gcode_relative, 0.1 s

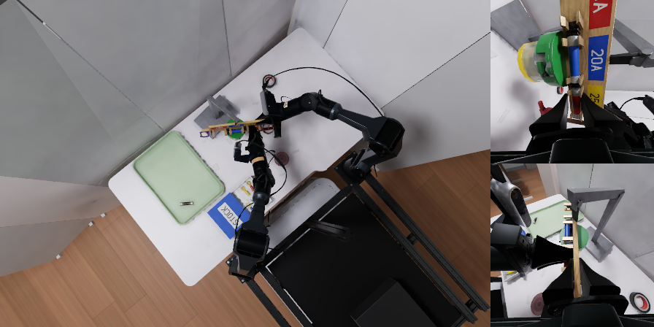R 377 -94 233, 39 64 -66, 85 -53 -2, 8. L 376 -57 203, 83 -46 -30, 20 -26 94, 22. Camera 179 144 1284, 10 -9 -99, -65 -76 0

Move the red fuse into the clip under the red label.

T1 G91 G1 X1.4 Y-0.2 Z0.0 A-0.5 B-0.7 C0.2 S0.0
T2 G91 G1 X0.1 Y-1.7 Z0.2 A-0.8 B0.1 C0.2 S21.3
